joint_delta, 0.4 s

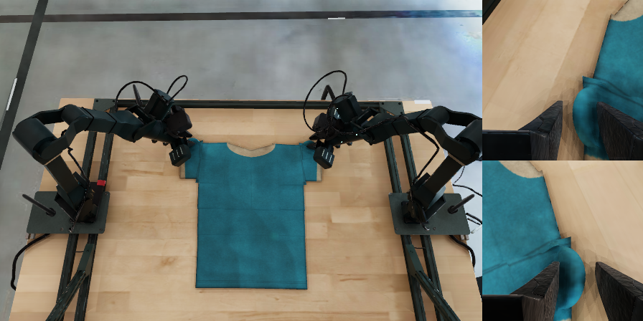R joints -48 95 35 5 -20 -23, 227 -193 22, 18 59 -79, 94 -34 -3, 27. L joints 52 96 37 4 18 22, 231 180 24, 20 -60 -78, -94 -34 2, 26. Camera -314 42 1051, 42 -2 -91, 0 -100 2

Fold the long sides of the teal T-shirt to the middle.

R500426526376503525501 L486421515398476541501
